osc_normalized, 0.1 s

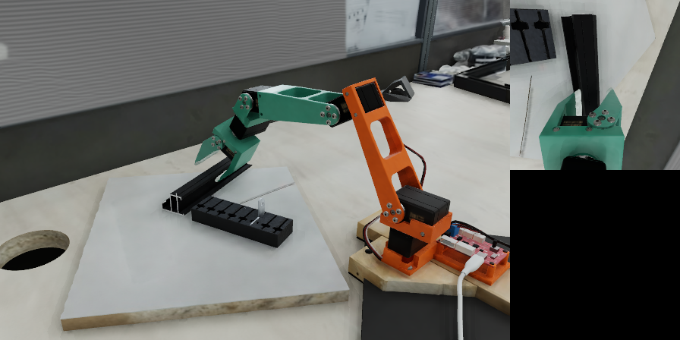R 239 -142 47, 46 -32 -83, 80 -27 54, 28. Camera 53 400 298, 22 -88 -42, -97 -23 -1

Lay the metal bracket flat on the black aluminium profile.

[-0.029, 0.012, 0.047, -0.013, -0.020, -0.003, 0.33]
